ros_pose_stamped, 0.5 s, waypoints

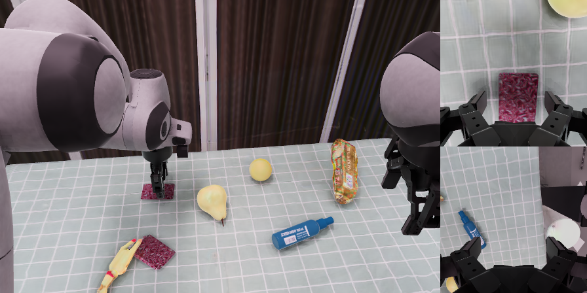R 324 -248 294, -1 2 -100, -100 3 1, 85. L 623 183 30, -1 0 -100, -100 -4 1, 75. Camera -32 27 718, 76 0 -65, 0 -100 0
right_pose: {position: {x: 0.3237, y: -0.2481, z: 0.2939}, orientation: {x: -0.696, y: 0.718, z: 0.013, w: 0.004}}
right_gripper: {position: 0.0850}
left_pose: {position: {x: 0.6233, y: 0.1826, z: 0.0296}, orientation: {x: 0.720, y: -0.694, z: -0.003, w: 0.002}}
left_gripper: {position: 0.0748}

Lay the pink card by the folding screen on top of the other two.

left_pose: {position: {x: 0.6194, y: 0.1884, z: 0.0172}, orientation: {x: 0.713, y: -0.702, z: -0.002, w: 0.004}}
left_gripper: {position: 0.0752}
